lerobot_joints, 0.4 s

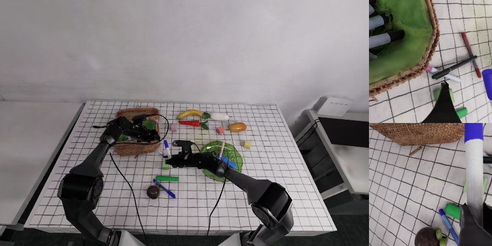R joints 42 99 -68 30 26 8, 304 50 144, 31 59 -75, 32 -81 -50, 14. L joints -5 101 -84 -33 59 11, 408 146 178, 28 -49 -83, -17 -87 46, 53. Camera -65 10 894, 63 -2 -78, 1 -100 3
{"right_j1.pos": 41.8, "right_j2.pos": 99.3, "right_j3.pos": -68.3, "right_j4.pos": 29.6, "right_j5.pos": 25.9, "right_j6.pos": 7.6, "right_grip.pos": 15, "left_j1.pos": -4.7, "left_j2.pos": 101.0, "left_j3.pos": -84.1, "left_j4.pos": -32.6, "left_j5.pos": 58.8, "left_j6.pos": 11.4, "left_grip.pos": 53}

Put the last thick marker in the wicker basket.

{"right_j1.pos": 40.6, "right_j2.pos": 102.0, "right_j3.pos": -66.7, "right_j4.pos": 46.9, "right_j5.pos": 18.4, "right_j6.pos": -7.8, "right_grip.pos": 0, "left_j1.pos": -6.9, "left_j2.pos": 97.0, "left_j3.pos": -73.5, "left_j4.pos": -45.1, "left_j5.pos": 53.2, "left_j6.pos": 3.3, "left_grip.pos": 54}
